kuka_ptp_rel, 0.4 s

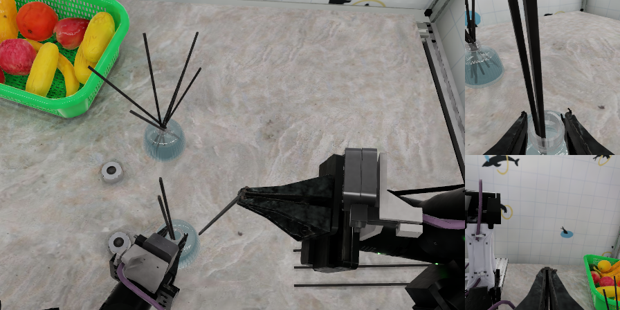R joints 37 40 33 19 -47 3, 137 -59 359, 14 98 14, 98 -15 12, 3. L joints -80 102 11 72 -48 -14, 180 24 74, 85 -48 -21, -50 -87 -1, 28. Camera 4 -5 708, 45 -9 -89, -3 -100 9

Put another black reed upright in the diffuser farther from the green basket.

R: PTP_REL {A1 0.73, A2 1.86, A3 -2.15, A4 3.98, A5 0.77, A6 -0.08}
R: GRIP(0.5)
L: GRIP(18.1)
